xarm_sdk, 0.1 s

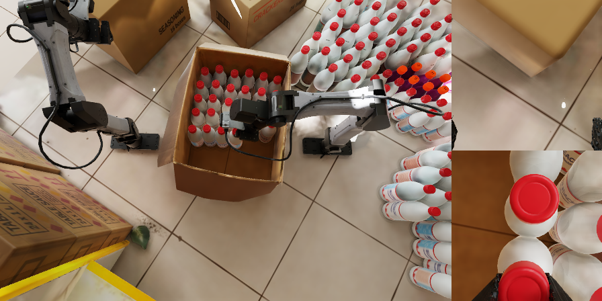R 1 -22 172, 1 41 -91, 100 0 1, 28. L 271 453 304, 45 2 -89, 2 -100 -1, 94. Camera -264 9 979, 24 1 -97, 3 -100 0
right.set_servo_cartesian([0.9, -21.9, 171.6, 179.2, -24.3, 90.1])
right.set_gripper_position(253)
left.set_servo_cartesian([270.7, 452.6, 303.6, -179.3, -26.6, 0.8])
left.set_gripper_position(850)

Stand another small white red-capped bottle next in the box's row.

right.set_servo_cartesian([1.6, -13.1, 165.4, 179.0, -24.8, 90.2])
right.set_gripper_position(235)
left.set_servo_cartesian([270.6, 452.4, 303.7, -179.4, -26.6, 0.8])
